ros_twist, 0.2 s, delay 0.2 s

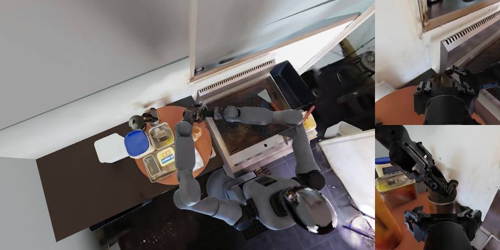R 678 190 44, 51 74 -44, 82 -57 0, 102. L 681 180 111, 53 -43 -73, -63 -77 0, 46. Camera 321 371 1345, 21 -9 -97, -40 -92 0

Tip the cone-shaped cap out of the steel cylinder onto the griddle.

right_twist: {linear: {x: 0.000, y: 0.000, z: 0.000}, angular: {x: 0.00, y: 0.00, z: 0.00}}
right_gripper: {position: 0.051}
left_twist: {linear: {x: 0.002, y: -0.001, z: 0.002}, angular: {x: 0.00, y: 0.00, z: 0.00}}
left_gripper: {position: 0.000}
